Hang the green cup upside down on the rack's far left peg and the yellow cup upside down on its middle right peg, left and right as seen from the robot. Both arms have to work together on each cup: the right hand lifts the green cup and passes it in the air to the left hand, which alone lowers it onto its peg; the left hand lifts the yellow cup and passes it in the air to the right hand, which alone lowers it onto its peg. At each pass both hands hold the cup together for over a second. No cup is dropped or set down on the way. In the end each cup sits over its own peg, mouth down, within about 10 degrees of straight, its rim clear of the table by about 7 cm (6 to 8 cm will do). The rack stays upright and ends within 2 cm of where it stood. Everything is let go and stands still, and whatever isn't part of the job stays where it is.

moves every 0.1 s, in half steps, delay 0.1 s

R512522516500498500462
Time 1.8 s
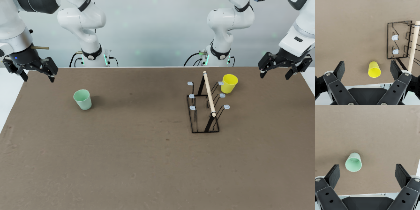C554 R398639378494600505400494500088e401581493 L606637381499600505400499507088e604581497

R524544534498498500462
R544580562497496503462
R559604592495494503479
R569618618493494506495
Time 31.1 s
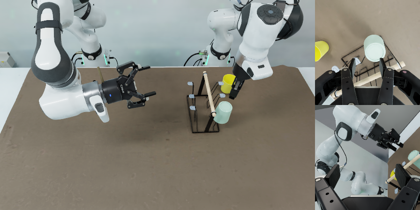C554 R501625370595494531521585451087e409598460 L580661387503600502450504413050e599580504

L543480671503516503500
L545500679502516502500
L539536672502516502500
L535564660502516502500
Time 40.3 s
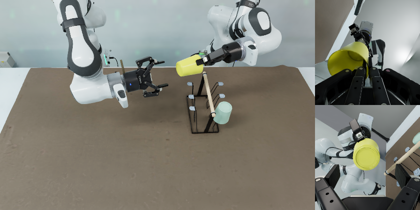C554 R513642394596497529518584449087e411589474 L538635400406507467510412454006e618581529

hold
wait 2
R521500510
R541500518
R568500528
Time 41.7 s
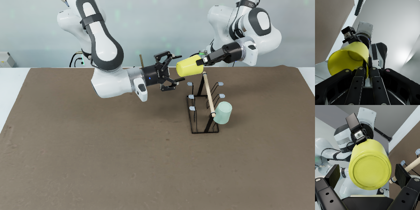C554 R530642402595497531519584450087e416589475 L538635400406507466510412454006e618581529

R501498494
R501498494502500500460
R501498494502500500460
R501498496502500500460
R503498495502500500460
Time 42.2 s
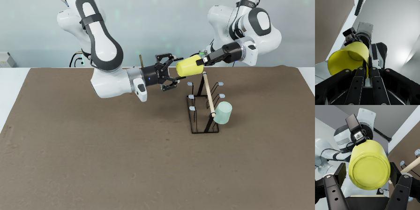C554 R530642401595497530518584450067e416589475 L538635400406507466510412454006e618581529

R504496501502498498460
R504498501502498500460
R504498499502498500460
R504498499
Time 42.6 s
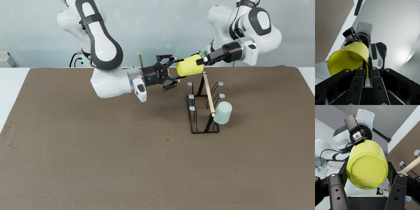C554 R530642401595497530518584450062e415589475 L538635400406507466510412454006e618581529

R504498499
R504498499
R504498499
R504498501
R502498502
R502496502
R502496502
R500496502
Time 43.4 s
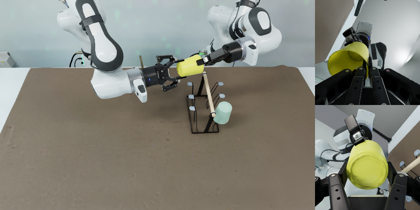C554 R530642401595497530518585450062e415589475 L539635400406507466510412454006e618581529

R500496502
R500496502 L497502503
R500496502 L497502503
R500496502 L497502503
L497502503
L497504503
L497504503
L497504503
L497506503
L497506503500502500526
L497506503500502500526
L497506503500502500526
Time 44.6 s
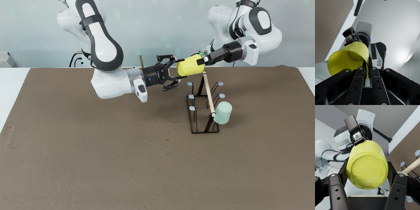C554 R531640401595496531520585451062e416590474 L538634400406507466510412454018e618581529

R498510498 L498504500500502500514
R493520495
R491522496 L501500496
R491520496 L501500496
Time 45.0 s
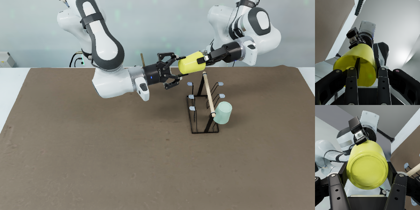C554 R531639401595496532520585451062e416590474 L538635401406507466510412453032e618581529

R491518498 L503500495
R494512499 L503500495
R496506501 L503500495
R498502502 L505498495
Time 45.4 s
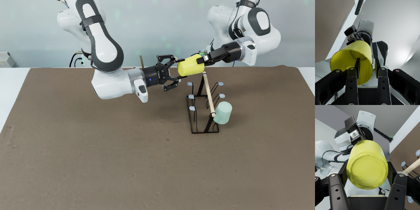C554 R531641400595496531519585452062e416590474 L538635401406507467510412453032e618581529

L505498493
R499498504 L525498503
R499498504 L546500515
R499498504 L582500529
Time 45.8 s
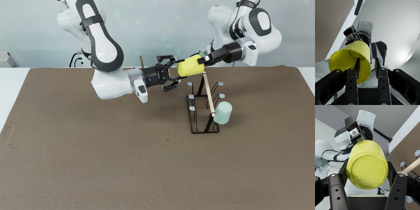C554 R531642400595496530519585451062e416590474 L539635400406507467510412453032e618581529

R499498504 L610496546
R505500503494500511490 L628482550500500500540
R511504502489500523490 L634468553500500502540
R522504499482500541490 L624456545503500503540
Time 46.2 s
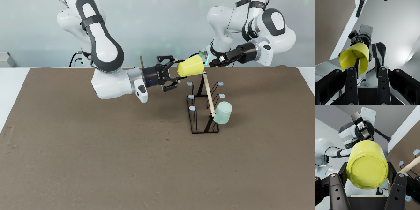C554 R530643401595500531517584449062e416589475 L556636401406508467509411455039e619582532

R534500497479500554490 L612452535503500503540
R541496491477502562490 L593454523503500503528
R543496489475502565490 L578456512502500502515
R540502487475502565490 L561464507
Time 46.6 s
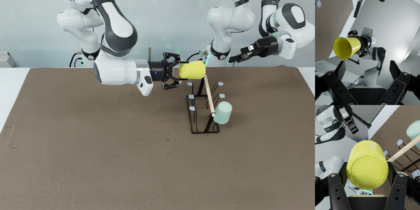C554 R534646401591531529494578438062e417587479 L574630404406506466511411455086e621583538

R537510484475502565490 L548470506
R537518482477504562490 L528480506
R537524480477504562490 L511490506506502499500
R536530478477504562490 L501496506506502499500
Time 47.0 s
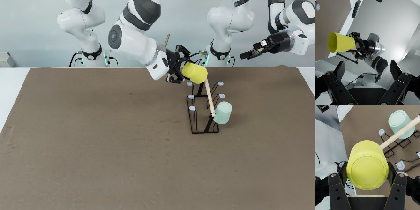C554 R537648401573565521468560427062e420587483 L582626404406505465511411456087e621584539

R538536475477504562490 L497500505506502499500
R539540473479504562490 L497500505506502499500
R539544473479504562490 L497500505506502499500
R535546474479504564490 L497498505
